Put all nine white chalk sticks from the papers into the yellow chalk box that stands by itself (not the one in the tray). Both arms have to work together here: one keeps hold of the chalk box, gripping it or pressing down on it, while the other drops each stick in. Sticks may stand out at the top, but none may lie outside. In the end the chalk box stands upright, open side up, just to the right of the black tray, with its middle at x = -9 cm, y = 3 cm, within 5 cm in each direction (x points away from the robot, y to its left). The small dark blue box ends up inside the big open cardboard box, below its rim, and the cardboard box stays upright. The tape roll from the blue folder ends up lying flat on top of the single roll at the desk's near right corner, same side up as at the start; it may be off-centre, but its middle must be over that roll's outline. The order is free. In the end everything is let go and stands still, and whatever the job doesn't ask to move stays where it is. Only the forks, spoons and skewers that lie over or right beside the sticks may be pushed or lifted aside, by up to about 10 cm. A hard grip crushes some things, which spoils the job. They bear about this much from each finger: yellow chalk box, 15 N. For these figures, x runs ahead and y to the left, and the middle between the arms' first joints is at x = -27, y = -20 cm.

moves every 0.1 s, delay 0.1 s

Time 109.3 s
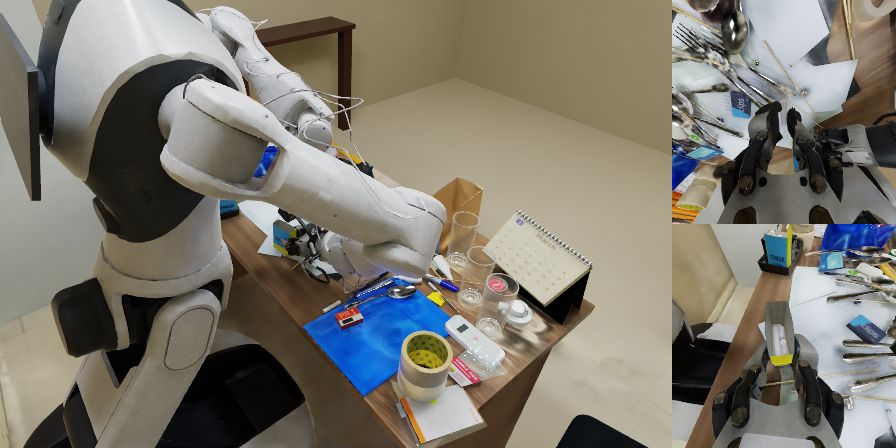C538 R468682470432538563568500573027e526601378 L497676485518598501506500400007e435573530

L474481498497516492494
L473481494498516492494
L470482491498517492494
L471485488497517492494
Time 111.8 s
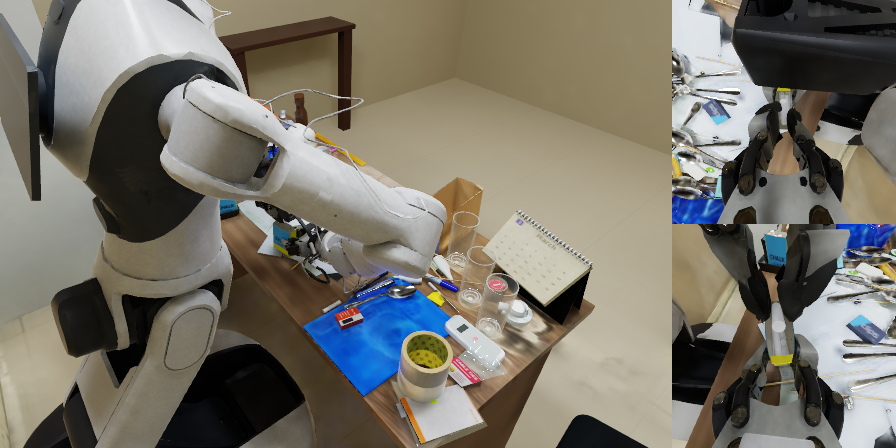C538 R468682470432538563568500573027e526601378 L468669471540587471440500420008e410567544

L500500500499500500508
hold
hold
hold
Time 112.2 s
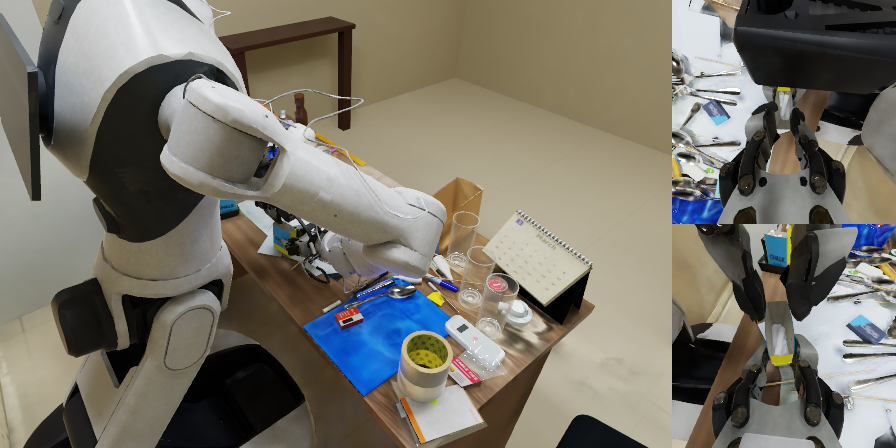C538 R468682470432538563568500573027e526601378 L468669471540587470440500420016e409566544

L496490504
L492480507499499498500
L489479518499499497505
L487482526498499498505
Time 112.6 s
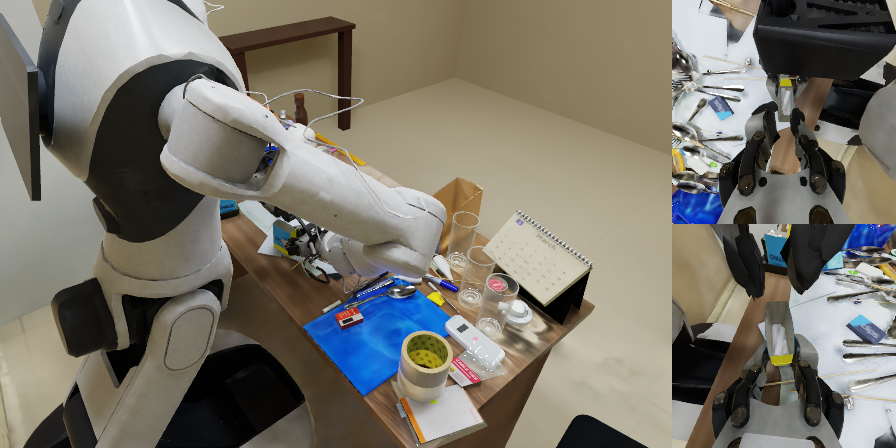C538 R468682470432538563568500573027e526602378 L466664473542586470441500419016e403563546

L489486528
R493499505500502500500 L491489529499499498500
R486499510499504500500 L491492532499499497500e452496496
R481498512499503500500 L490493534499498498500e452499494
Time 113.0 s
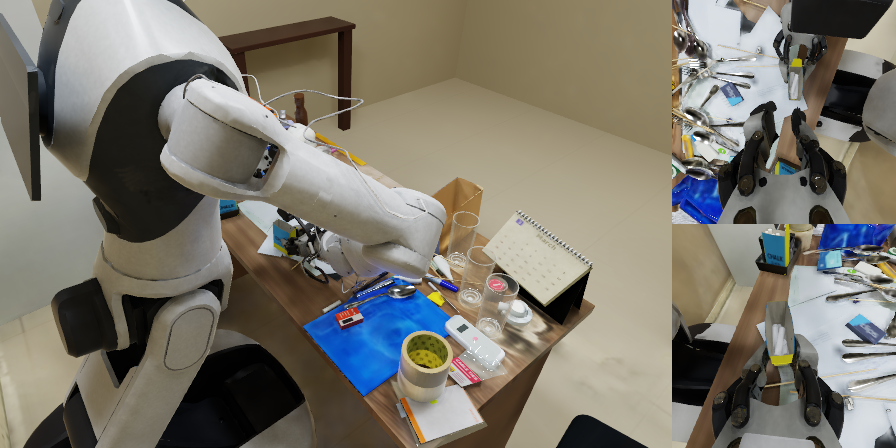C538 R467683472434539564570500572027e526602378 L462659484544584468441500419019e387558546

R478497514500504500500 L491493535499497498506
R476497517500505500500 L492493536499498497506
R473497516499504500500 L491494535499498498500
R473497517499504500500 L491493536499497498500
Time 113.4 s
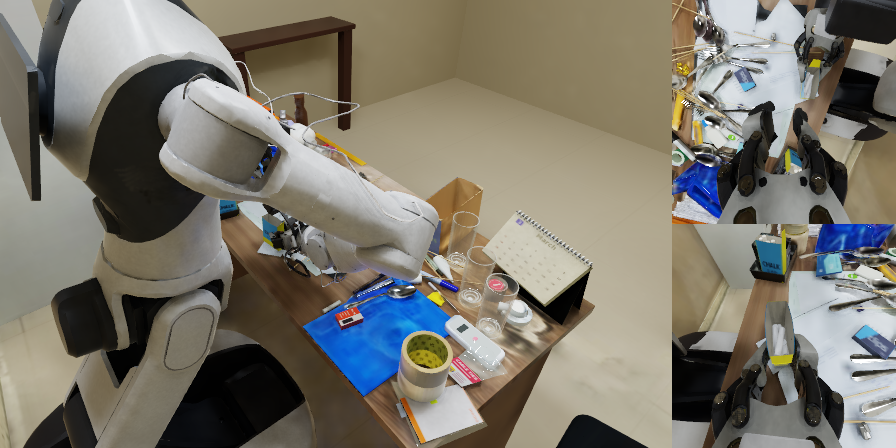C538 R459682477438540568574500567027e523605380 L458656498547582467442500418023e369557543

R473497517499505500500e487517505 L492492536499498498500
R474498516499505500500e486517504 L492493535499498498500
R474497516500505500500 L492493535499498497506
R474497517500505500500 L491493537499498497506
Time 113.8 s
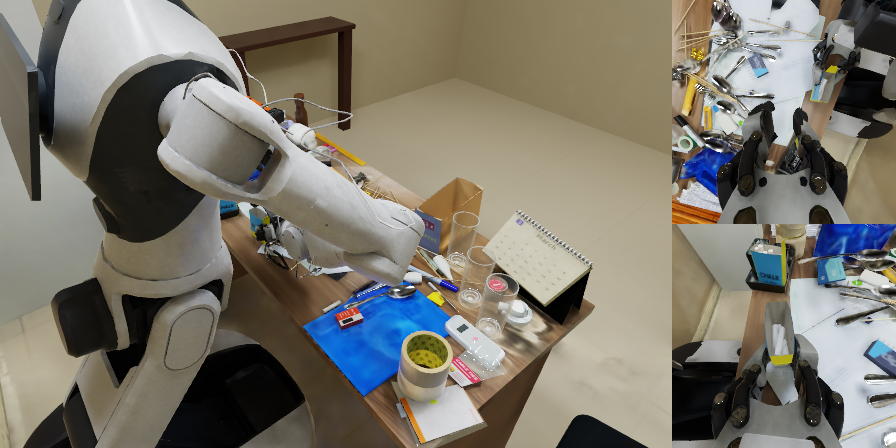C538 R450682484444542571579500561027e519611384 L454654511550580466444500417024e358558538

R474497516499505500500 L491493536499498498505
R474498516499504500500 L492492536499498498505
R474499516499504500500 L492492536499498498500
R476500515499504500500e481515510 L492493536499498498500
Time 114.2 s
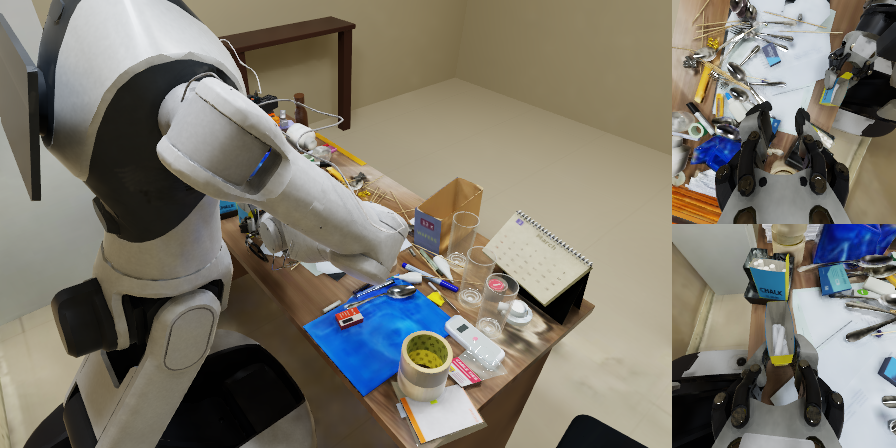C538 R440682491450544575583500556027e513616389 L450651524553577465445500416030e352559535

R480502512e482513507 L492493533499498498500
R485504510 L493494530499498498500
R490505508 L494495525
R492504506 L495496521500499499500
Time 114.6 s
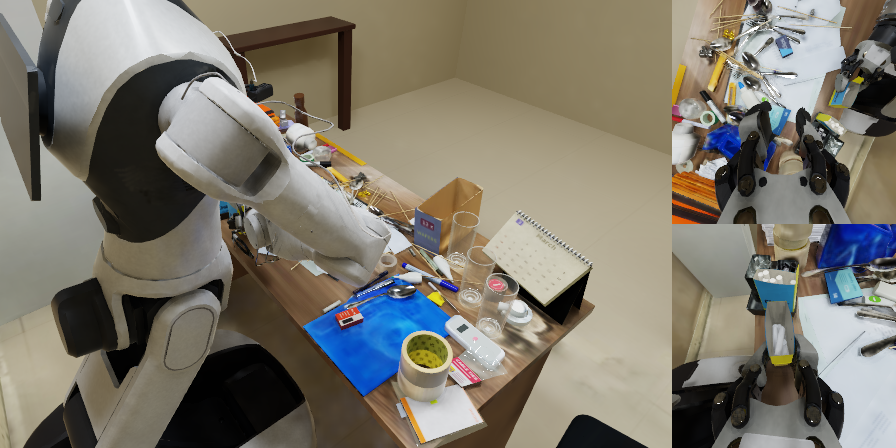C538 R433683495452544575584501554027e508620392 L447649536556575465447500415031e350559533

R495502505 L496496515
R497502503 L497497512500500499505
R498503502 L498497510499500499505
R498503501 L498498509
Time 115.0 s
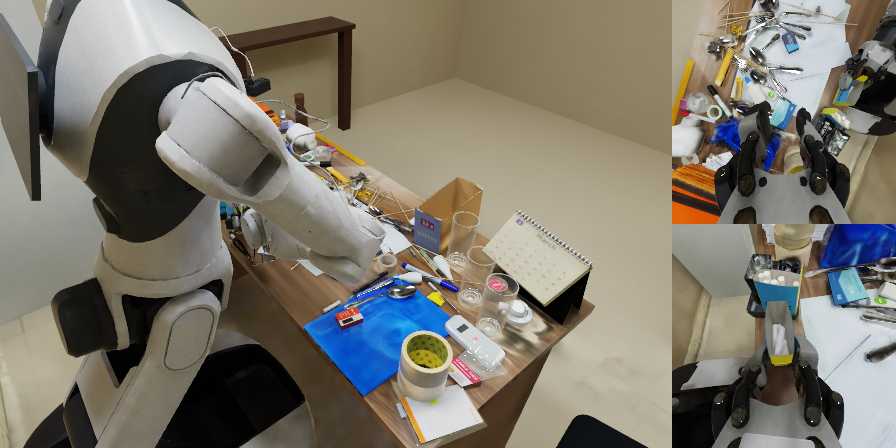C538 R431684497452544576584500554027e506621394 L446647542557574465448500415033e349559533

R498503501 L499498507
R498502501 L499498506
R498502500 L499498505
R498502500 L499498505500500499500
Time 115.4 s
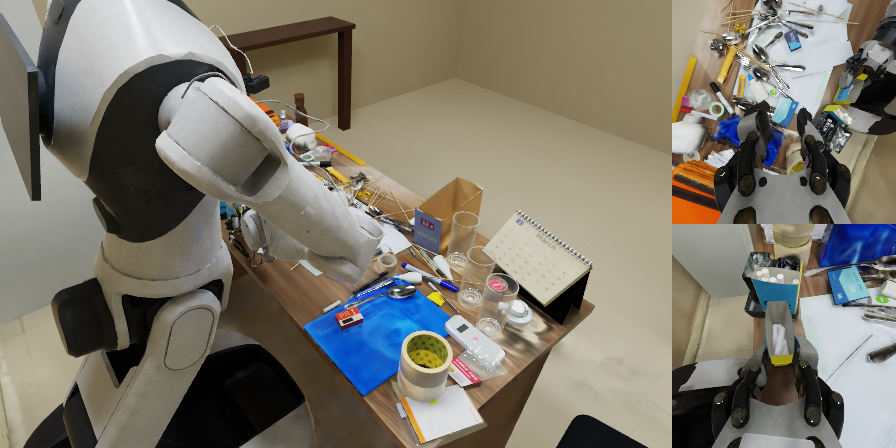C538 R431685497452544576585500553027e505621394 L445647545557574465448500415034e350559533

R498503500 L499498505
R498502499 L499499504
R498502499
R498501499
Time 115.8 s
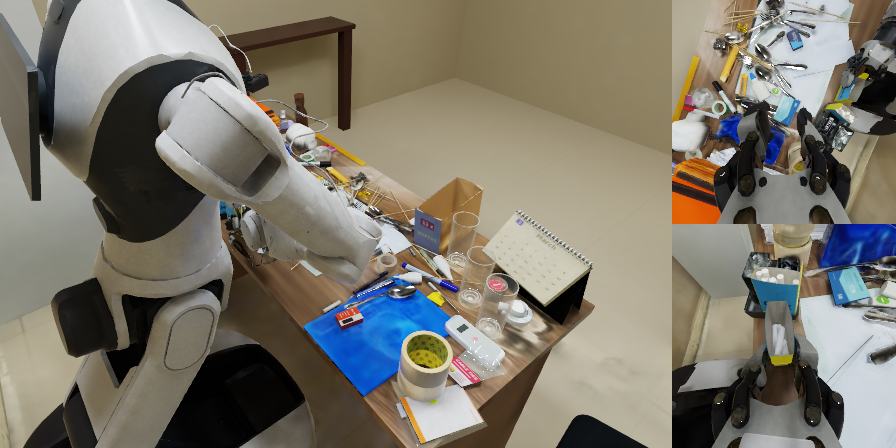C538 R431685498452544576585500553027e504621395 L445647547558574465448500414034e350559533

R499501499
R499501498
R499501498
R499501499
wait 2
R500501499500500500527
R500501499500500500527
R500500500500501500518
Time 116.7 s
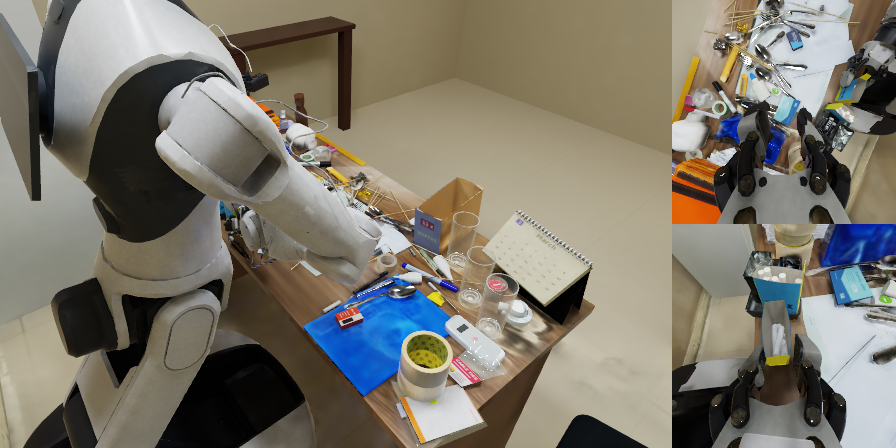C538 R430686497452544576584500554043e504621395 L445646547558574465448500415034e350559533

hold
hold
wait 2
R507495492
R513491482
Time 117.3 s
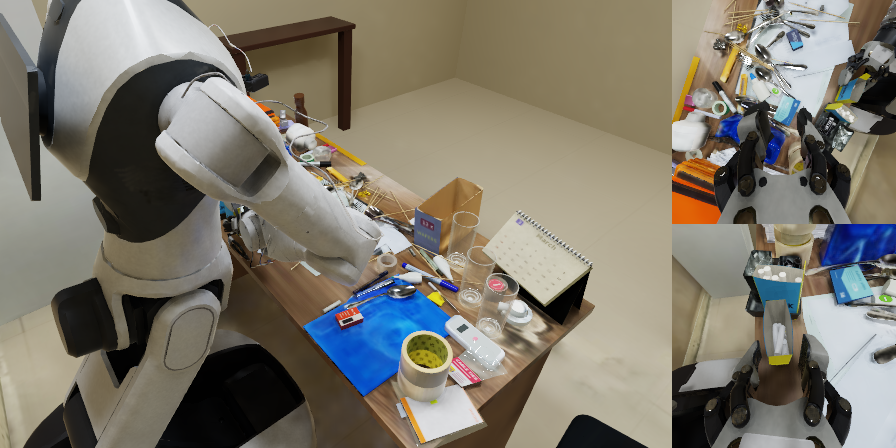C538 R431686497452544576585501553054e505621393 L445646547558574465448500415034e350559533

R519489475
R520488473
R513493484
R518493493497497496500
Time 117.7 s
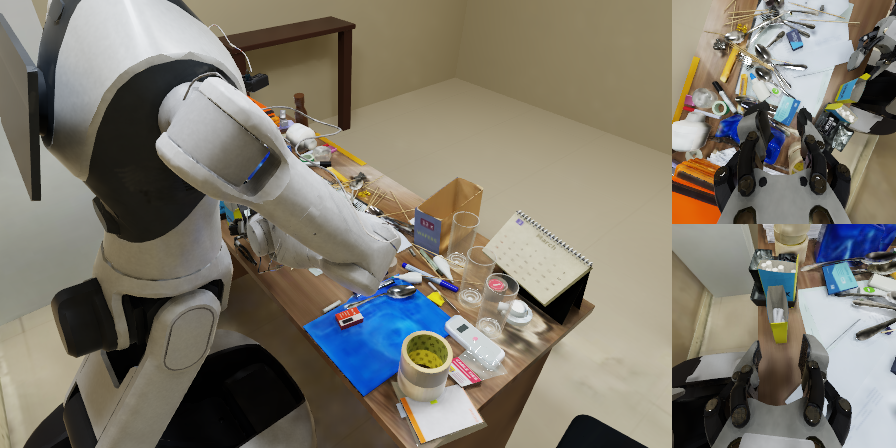C538 R437681488452544576585501553054e512618385 L445646547558574465448500415034e350559533

R527489495493494493500
R525490499495496495500e514487495
R525490506495496494500e511488500
R528491506492494492500
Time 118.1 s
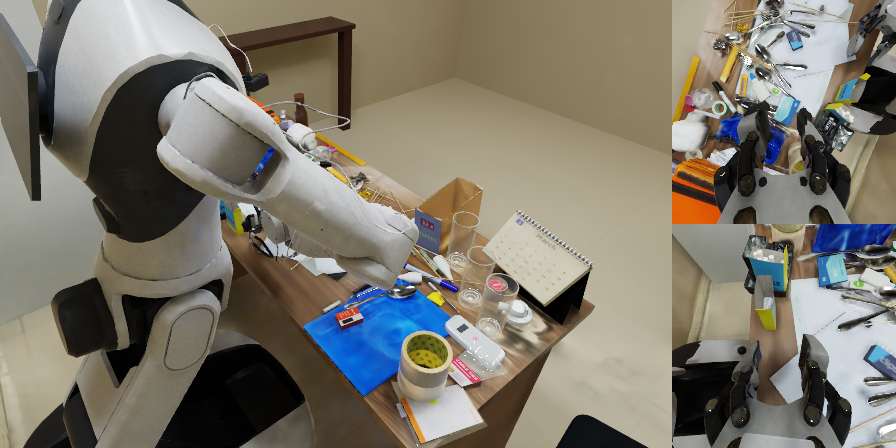C538 R446679485451554569581499558054e518612384 L445646547558574465448500415034e350559533

R528488510495496492500
R529490511494495492505
R530493509490493491505
R526492513494496492500
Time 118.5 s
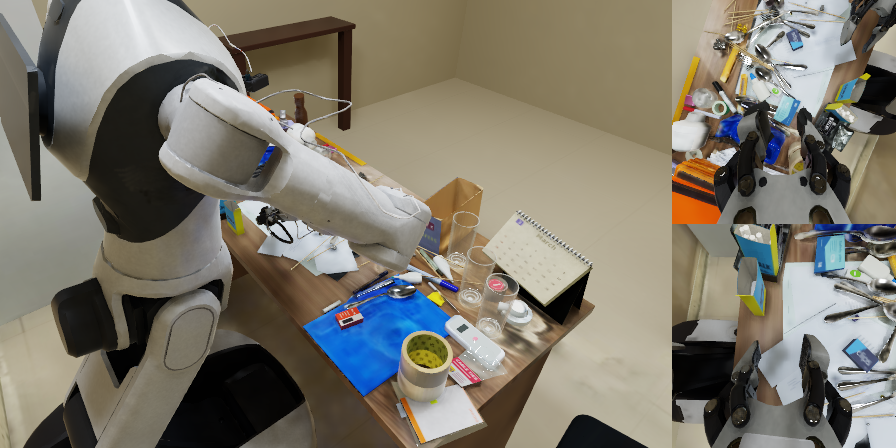C538 R456677487452567557576498565057e522606388 L445646547558574465448500415034e350559533

R525495514495495492500
R528500512491493491500e501490521
R526498514494496493500e500493517
R524498516495496494505
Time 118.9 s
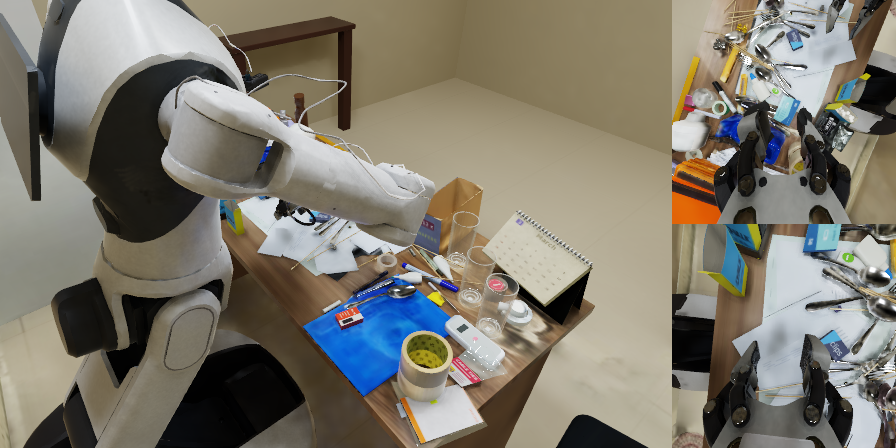C538 R468675491457578546570497571058e524600396 L445646547558574465448500415034e350559533

R527504515491494492505
R527503516493495492500
R524504516494495493500
R522506513494495493500
